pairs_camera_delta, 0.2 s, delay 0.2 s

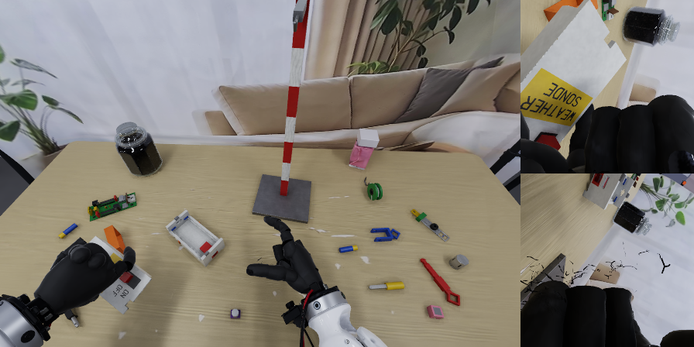R 0 177 523, -96 -24 14, -26 56 -79, 97, tips -39 -76 210, -22 -215 207, -4 -128 129, 4 -129 100, 23 -132 101. L -314 182 468, -30 30 90, 53 -74 42, 70, tips -43 111 201, -23 200 197, -21 139 96, -6 135 87, 10 128 81. Camera 621, -1 -68 -74

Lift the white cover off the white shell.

L: position x=-1 y=+48 z=+15 rotation rx=-7.0 ry=+2.3 rz=+1.5 grip=-43 thumb thumb_x=-1 thumb_y=+1 thumb_z=+0 index index_x=+0 index_y=+0 index_z=+0
